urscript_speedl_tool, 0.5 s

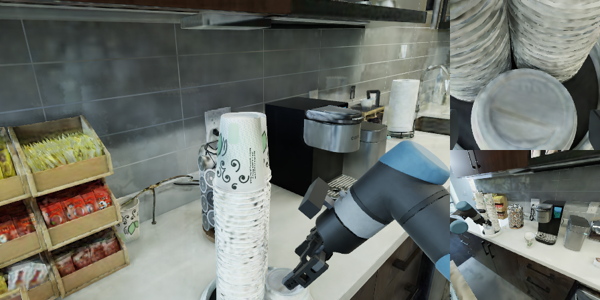R 115 393 456, -51 82 26, 45 0 89, 85. Camera 525, -1 32 95, 100 4 0

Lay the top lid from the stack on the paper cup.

speedl(in_tool([-0.011, 0.000, 0.039, 0.00, 0.00, -0.01]), a=5)
rq_move(1)
